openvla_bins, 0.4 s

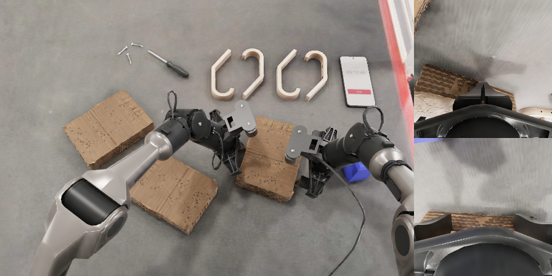R 226 66 908, -22 29 93, -32 88 -35, 86. L 78 26 940, 54 25 81, -28 -85 45, 0. Camera 868, 0 -47 -88

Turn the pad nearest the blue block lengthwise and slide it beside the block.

144 128 127 134 116 93 255 140 144 121 127 133 137 0
